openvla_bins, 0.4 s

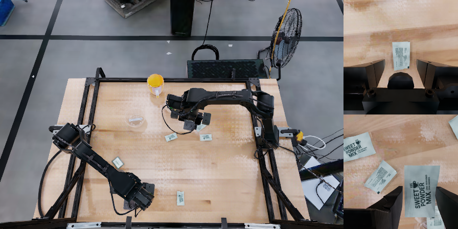R 87 33 1016, 0 40 92, -98 -19 8, 33. L -163 338 931, -1 42 91, 100 9 -3, 55. Camera 1020, 0 -41 -91

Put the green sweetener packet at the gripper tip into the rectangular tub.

117 69 155 128 125 120 87 128 128 128 128 128 128 178
